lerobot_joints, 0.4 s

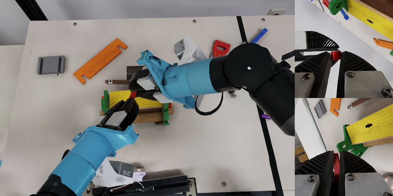R joints 21 84 -63 47 51 23, 284 -15 190, 20 70 -69, -33 -62 -72, 9. L joints -75 72 -37 84 39 29, 243 8 198, 79 -45 -43, 7 75 -66, 16. Camera 105 -31 619, 34 -1 -94, -3 -100 0
{"right_j1.pos": 21.4, "right_j2.pos": 84.0, "right_j3.pos": -62.7, "right_j4.pos": 46.9, "right_j5.pos": 50.9, "right_j6.pos": 23.3, "right_grip.pos": 9, "left_j1.pos": -74.7, "left_j2.pos": 71.5, "left_j3.pos": -37.4, "left_j4.pos": 83.8, "left_j5.pos": 39.4, "left_j6.pos": 28.6, "left_grip.pos": 17}

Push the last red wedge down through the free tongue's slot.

{"right_j1.pos": 21.3, "right_j2.pos": 84.0, "right_j3.pos": -62.7, "right_j4.pos": 46.9, "right_j5.pos": 50.9, "right_j6.pos": 23.2, "right_grip.pos": 24, "left_j1.pos": -74.8, "left_j2.pos": 71.6, "left_j3.pos": -37.8, "left_j4.pos": 83.3, "left_j5.pos": 39.9, "left_j6.pos": 28.9, "left_grip.pos": 0}
